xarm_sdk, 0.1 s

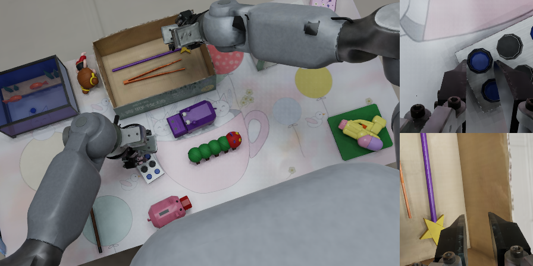R 615 -64 143, 46 27 -84, 87 2 49, 20. L 346 110 24, -5 -26 -96, -98 18 1, 21. Camera 99 33 1221, 21 -7 -97, -31 -95 0
right.set_servo_cartesian([614.9, -64.5, 142.6, 150.0, -13.4, 98.6])
right.set_gripper_position(191)
left.set_servo_cartesian([345.5, 110.4, 24.3, 179.6, -15.4, -100.0])
left.set_gripper_position(206)

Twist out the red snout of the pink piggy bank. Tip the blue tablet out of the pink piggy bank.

right.set_gripper_position(190)
left.set_servo_cartesian([345.6, 112.2, 50.9, 179.5, -15.4, -100.0])
left.set_gripper_position(215)
